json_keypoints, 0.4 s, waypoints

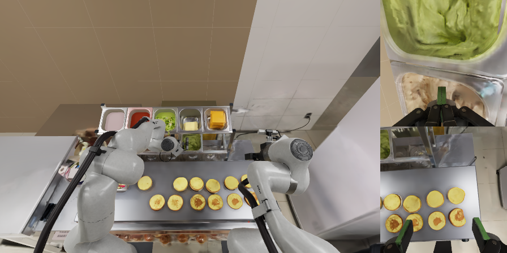R 346 -368 397, 49 1 -87, -2 -100 -2, 90. L 667 75 122, 65 -1 -76, -76 0 -65, 0. Camera -124 -35 1116, 69 -1 -72, -1 -100 0
{"right": {"points": [287.5, -369.4, 501.4, 347.3, -313.0, 398.1, 345.1, -423.2, 395.4]}, "left": {"points": [588.7, 76.3, 212.6, 659.1, 75.0, 114.9, 674.6, 74.9, 128.2]}}

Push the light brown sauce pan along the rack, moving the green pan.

{"right": {"points": [287.5, -369.4, 501.4, 347.3, -313.0, 398.1, 345.1, -423.1, 395.4]}, "left": {"points": [589.1, 48.2, 211.5, 659.7, 46.7, 113.9, 674.9, 46.7, 127.0]}}
